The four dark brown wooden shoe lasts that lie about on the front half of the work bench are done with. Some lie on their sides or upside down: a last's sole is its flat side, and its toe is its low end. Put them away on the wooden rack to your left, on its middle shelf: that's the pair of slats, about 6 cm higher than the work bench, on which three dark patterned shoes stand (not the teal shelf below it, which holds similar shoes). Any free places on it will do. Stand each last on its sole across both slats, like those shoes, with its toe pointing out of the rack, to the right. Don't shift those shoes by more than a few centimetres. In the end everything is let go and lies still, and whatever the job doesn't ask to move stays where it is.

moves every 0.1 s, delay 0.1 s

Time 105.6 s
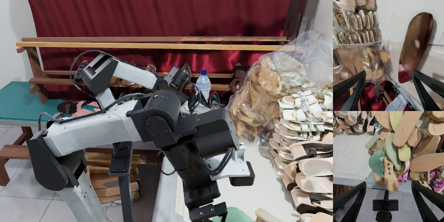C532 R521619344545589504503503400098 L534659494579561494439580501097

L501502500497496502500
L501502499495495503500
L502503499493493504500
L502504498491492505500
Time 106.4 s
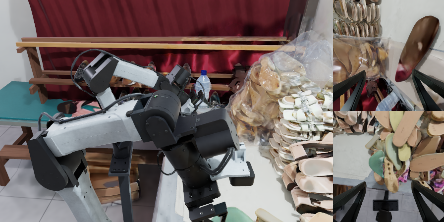C532 R521619344545589504503503400098 L535658495577564498437576484097

L501512495485484511500
L500512495484483511500
L499512496484481511500
L498514496484479512500
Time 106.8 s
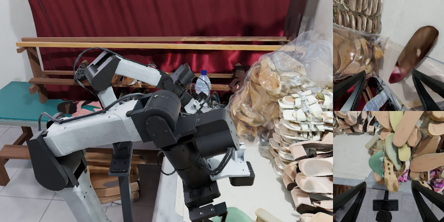C532 R521619344545589504503503400098 L536659494572570500435567465097

L498514496484478512500
L498514496484477512500
L497513496484475512500
L496513496485474512500
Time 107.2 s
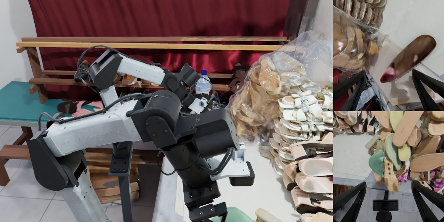C532 R521619344545589504503503400098 L536661493565576504439555443097

L495513495485472512500
L494513496486471512500
L494512496487470512500
L493511497488469511500
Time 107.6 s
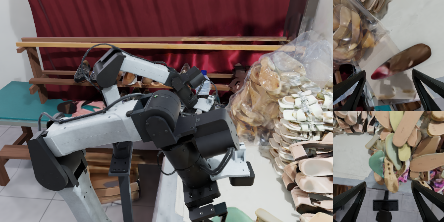C532 R521619344545589504503503400098 L536663492556582509452541422097

L492510497490468511500
L491510497491467510500
L491509497492467510500
L491508497494466509500
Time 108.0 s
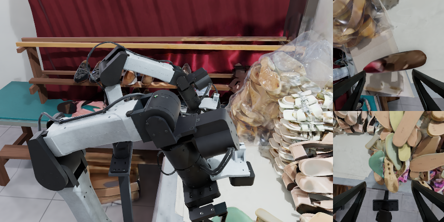C532 R521619344545589504503503400098 L536663490546587515475529408097

L490507498496466508500
L490506498497466507500
L489505499499466506500
L489503500500465505500
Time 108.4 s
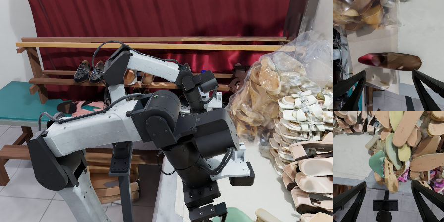C532 R521619344545589504503503400098 L535663489536590523504523403097

L489502500502466504500
L489501501503466502500
L489500501505467501500
L489498501506467500500
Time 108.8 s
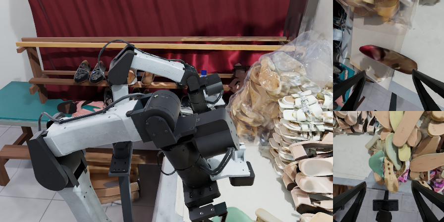C532 R521619344545589504503503400098 L534661487527590534538523410097

L489496501508468499500
L489495502509469498500
L489495503510470498500
L490494503511472497500
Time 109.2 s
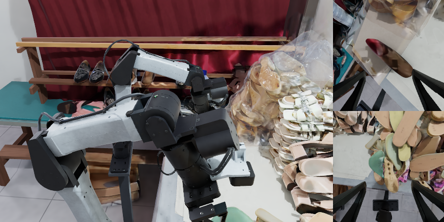C532 R521619344545589504503503400098 L534659486521588543560523424097

L491492503512473495500
L490491502512475494500
L491490503513476493500
L492489503513477493500
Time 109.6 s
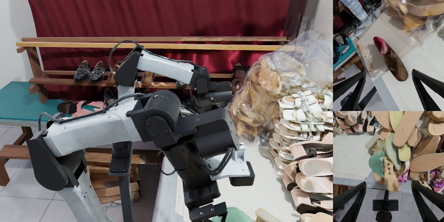C532 R521619344545589504503503400098 L535655484517582555582520446097

L493489502514479493500
L493489502514481492500
L492489502514482492500
L493488502514484492500
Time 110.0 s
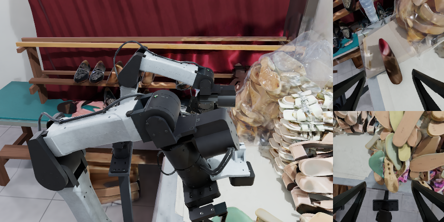C532 R521619344545589504503503400098 L535651482515576564593512464097

L495487502514485492500
L495488502514487492500
L495488502514488493500
L495489501513490493500
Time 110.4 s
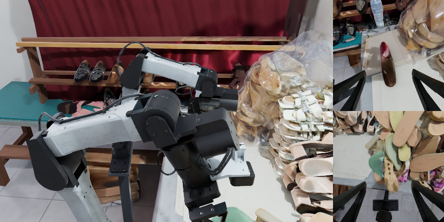C532 R521619344545589504503503400098 L536647481515569571598500479097

L496489501513491494500
L495489501513493495500
L496490501512494496500
L496491501512495497500
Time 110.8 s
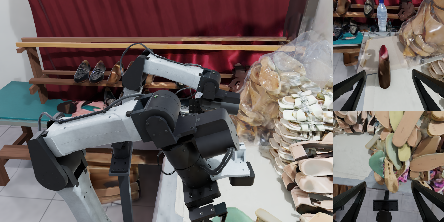C532 R521619344545589504503503400098 L537644479517563576599489488097

L496492501511496498500
L496494501511497500500
L495495502510498501500
L496496502510499503500
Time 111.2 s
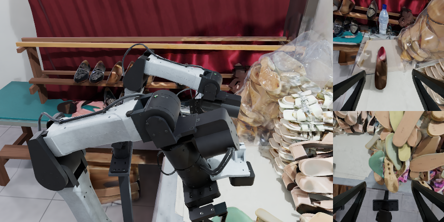C532 R521619344545589504503503400098 L537642478518559579598481492097

L495497503509500504500
L496498503509501506500
L495500503508502507500
L495500503508502508500
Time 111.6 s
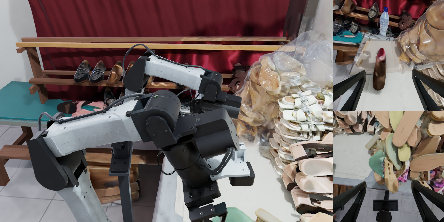C532 R521619344545589504503503400098 L538641478518557580597478494097

L495500503508502508500
L495500503508502508500
L496501502506502507500
L497500502504501505500
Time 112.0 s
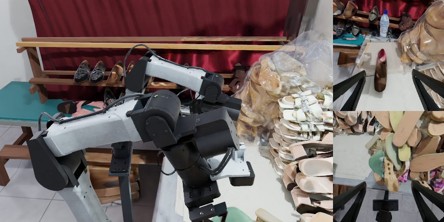C532 R521619344545589504503503400098 L537641478517555582598482493097

L497499502502501503500
hold
hold
hold
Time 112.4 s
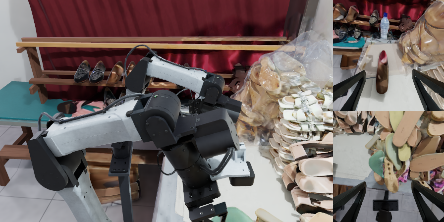C532 R521619344545589504503503400098 L536640479516553583598484492097

hold
L500515504500500502500
L500529509501500503500
L500541513501499504500
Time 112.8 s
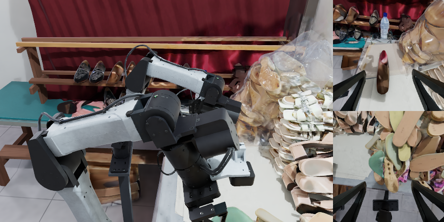C532 R521619344545589504503503400098 L536642479515553584599487490097

L503544515501499503500
L506536513
L507538512501499500500
L508540512501500500500
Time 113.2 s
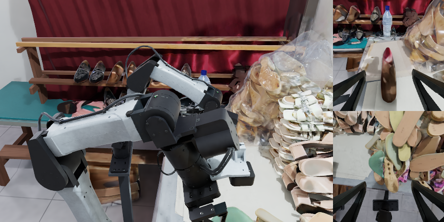C532 R521619344545589504503503400098 L534656484510552585599495491097

L507537512501500500500
L506539514500499501500
L507540514500499500500
L507536512501499500500
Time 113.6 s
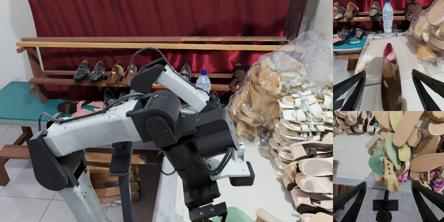C532 R521619344545589504503503400098 L534666487508551586600500491097

L506538514501499500500
L507538515501500499500
L506534516
L506529515
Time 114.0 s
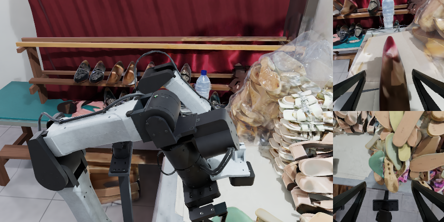C532 R521619344545589504503503400098 L533677491505550586600505491097

L508517509499500496500
L508509505499500496500
L506505503500500496482
L504504503500499497482
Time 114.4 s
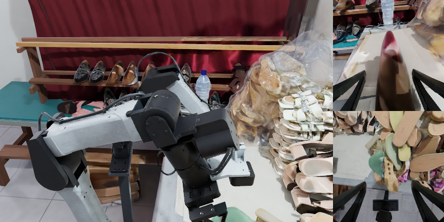C532 R521619344545589504503503400098 L534682494506550586599504491093

L502504503500499498491
L501504503
L501504502
L500503502
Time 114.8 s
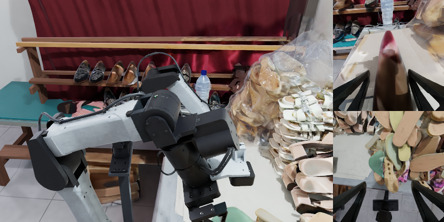C532 R521619344545589504503503400098 L535683494507550586600502491080

L500502501500500499460
L499501501500500500460
L498500500500500501460
L498500500500500501460
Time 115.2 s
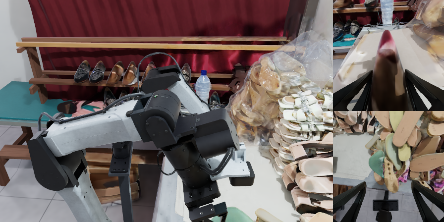C532 R521619344545589504503503400098 L536683494507550586600501491066

L498500500499500501460
L498484500
L499467500
L499446500
L502425500
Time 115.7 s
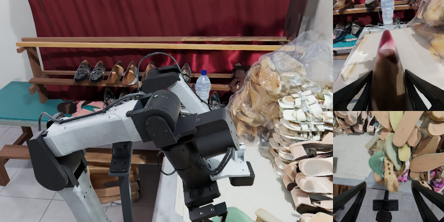C532 R521619344545589504503503400098 L534682494504552585599506491066

L506414500501500495490
L503415501502500495490
L498439502503500498490
L494461502503500500490
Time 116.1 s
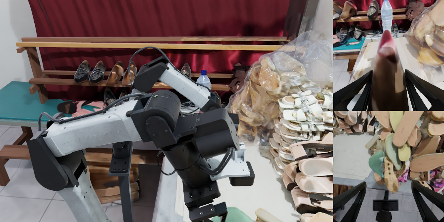C532 R521619344545589504503503400098 L537664494506553585600502492066

L494475502503500500490
L498477502503500498490
L501477501503500496490
L502477501503500495490
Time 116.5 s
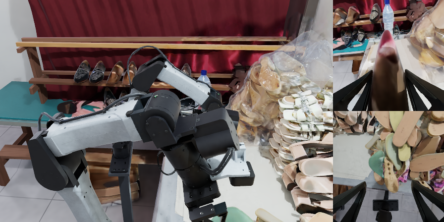C532 R521619344545589504503503400098 L535662494504553585599506492066

L503479501502500494490
L503482501502500495490
L502486501503501496490
L502493501503501498490
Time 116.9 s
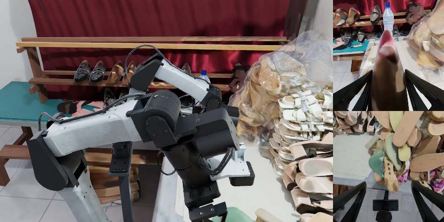C532 R521619344545589504503503400098 L535657494505553585600503492066

L501498501
hold
hold
hold
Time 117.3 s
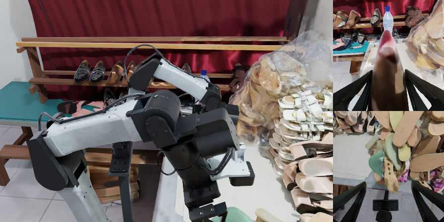C532 R521619344545589504503503400098 L536656494506551586600502492066

L500502500
L500502500
L500503500
L500503500
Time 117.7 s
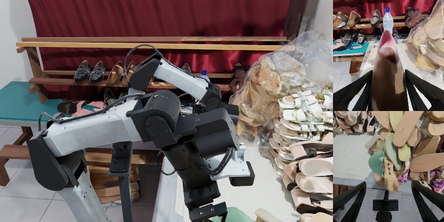C532 R521619344545589504503503400098 L536656494506550586600502492066

L500502500
hold
hold
L499502502
L498503506498499501490
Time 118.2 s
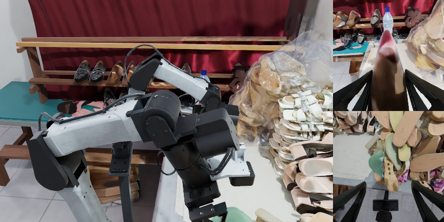C532 R521619344545589504503503400098 L536656494506550586600501492066

L497505513496498501490
L497506521494497501490
L495509529491497501490
L494512534488497500490
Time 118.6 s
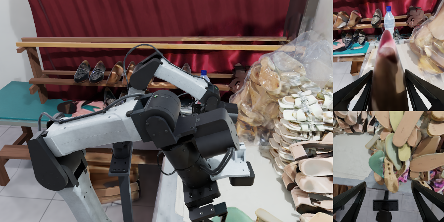C532 R521619344545589504503503400098 L535657499503551586600503494066

L495514536486499498490
L497514539485501497490
L499512542485503495490
L501509546487506493490
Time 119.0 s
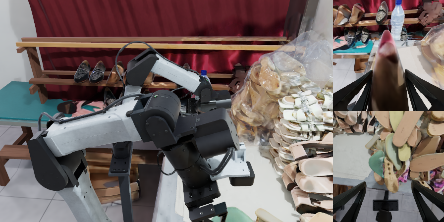C532 R521619344545589504503503400098 L528660514497558582600506500066

L501505549489508491490
L502500551492511489490
L502493553496513488490
L502486554501515487490
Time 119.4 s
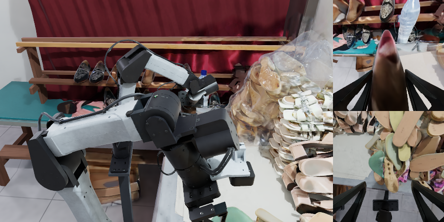C532 R521619344545589504503503400098 L518663533496565576600506501066

L501478554505516486490
L500471554509517486490
L499465553513517487490
L499459550517518487490
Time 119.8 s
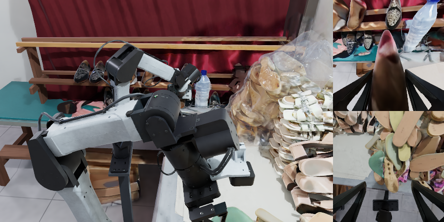C532 R521619344545589504503503400098 L506662549499564577600506496066

L499455546520518489490
L500452541522518489490
L503449537522517490490
L507449532522516490490
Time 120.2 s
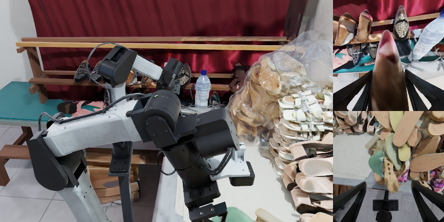C532 R521619344545589504503503400098 L496659559502558582599509491066

L512450527521515490490
L518454521519514489490
L523458516516513487490
L526461514514512486490
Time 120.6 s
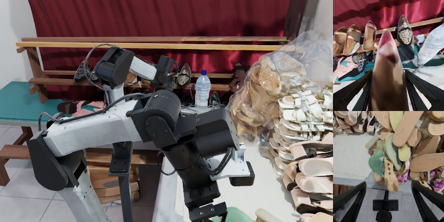C532 R521619344545589504503503400098 L491655563504552586598513488066

L527462512513511486490
L525463512513510486490
L525463512513510485490
L525463512513509485490
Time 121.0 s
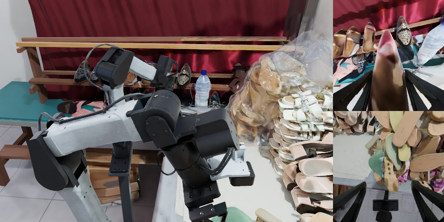C532 R521619344545589504503503400098 L491655564506551586598514486066

L524464511513509486490
L521468510511507488490
L517473509510506490490
L513478508508504492490
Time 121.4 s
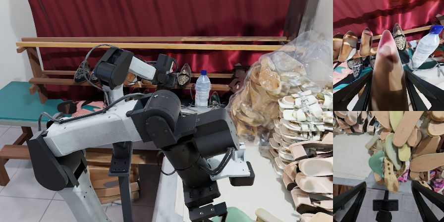C532 R521619344545589504503503400098 L495651565513547588598508481066

L510481507507503493490
L506485506505501495490
L503488505504500497490
L501492503503499498490
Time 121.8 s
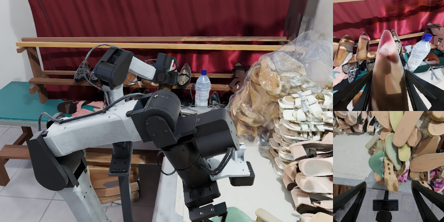C532 R521619344545589504503503400098 L497648566518542589598504478066

L500494502
L500497502
hold
hold
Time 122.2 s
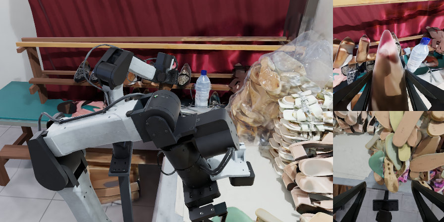C532 R521619344545589504503503400098 L498646567519539590598503478066

hold
L499502500
L499502500
L499502500
L499502500
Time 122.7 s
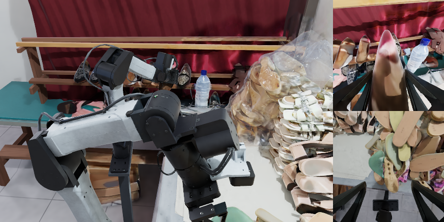C532 R521619344545589504503503400098 L498645567519539590598503479066

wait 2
L500502499
L498508513
L497514527499499501490
L497515530
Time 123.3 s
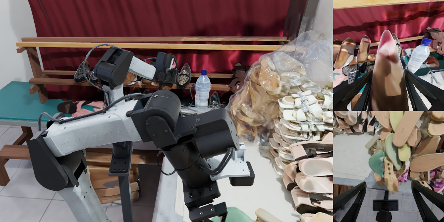C532 R521619344545589504503503400098 L496646570516539591598503481066

L498519533499500501490
L500519533500501500490
L501518539
L502513530
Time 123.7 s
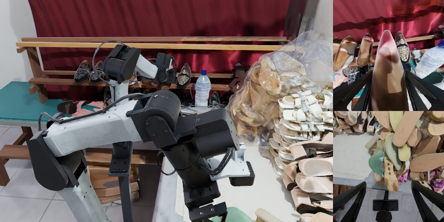C532 R521619344545589504503503400098 L494651579512540591599503485066

L501513529501502500490
L502514531501502500490
L501517540502501500490
L500516530
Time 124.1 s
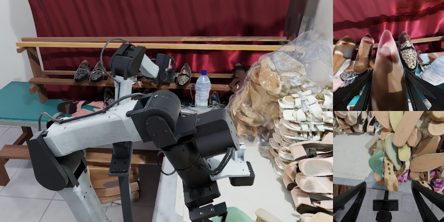C532 R521619344545589504503503400098 L493655590511539591599503487066

L499518529
L500518531500502500490
L501518539500502500490
L501519542
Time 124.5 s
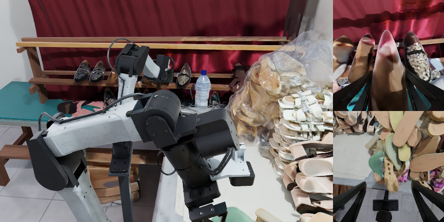C532 R521619344545589504503503400098 L492660601508539592599503490066

L502520542498502500490
L503517530498502500490
L505516528496503501490
L506519528493504502490
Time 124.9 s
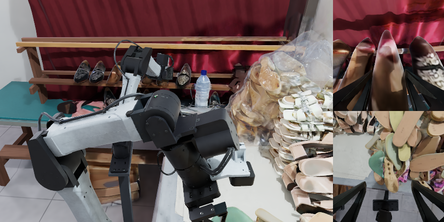C532 R521619344545589504503503400098 L491662614507536593600502492066

L506522530491504502490
L504526526489504502490
L502531515487504503490
L502534509486504503490
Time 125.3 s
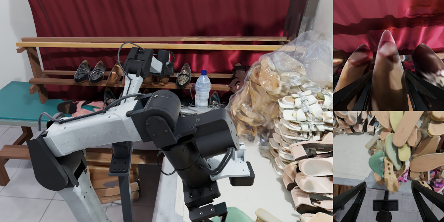C532 R521619344545589504503503400098 L492661626507537593600501492066

L503533502486504503490
L503530499488504502490
L502527497490503502490
L502523496492503502490
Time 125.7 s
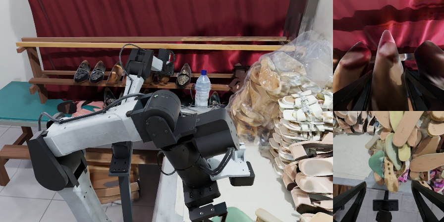C532 R521619344545589504503503400098 L493664628507543590600502491066

L501521497493503501518
L501520497494503501518
L502519497495503501516
L500522496493502501500
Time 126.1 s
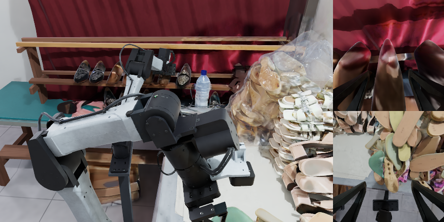C532 R521619344545589504503503400098 L493664628507543590600502491082

L500522496494502501500
L499521496494501502500
L497517484495501502500
L496512474496500502500
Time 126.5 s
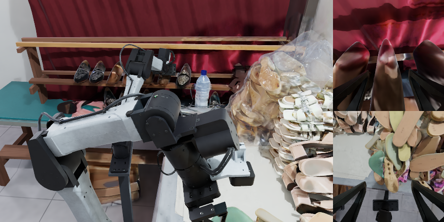C532 R521619344545589504503503400098 L493664629509543590599502489083

L496508459497500502500
L497491452
L500472460505500499500
L502463463508500498500
